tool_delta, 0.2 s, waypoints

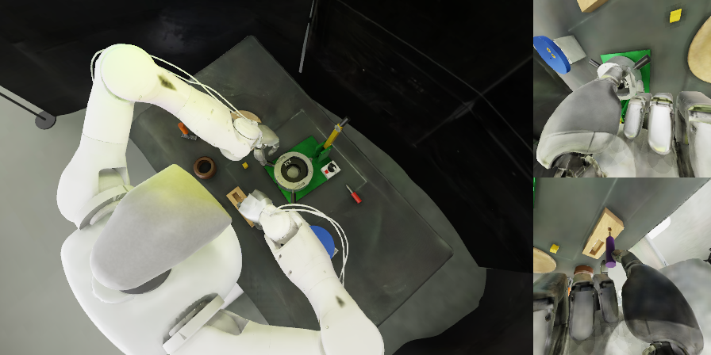R -71 983 121, -6 100 4, 53 6 -85, 15, tips -46 -84 195, -43 -106 195, -27 -77 97, -7 -79 92, 11 -87 82. L -17 988 317, -5 96 -27, 43 26 86, 26, tips -47 76 195, -48 111 195, -27 78 99, -5 79 94, 13 85 84. Camera 1119, -2 97 24, 100 2 0

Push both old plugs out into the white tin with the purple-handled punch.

R501501504500500500485t500500500i500500500 L500500500500500500499t500500500i500500500
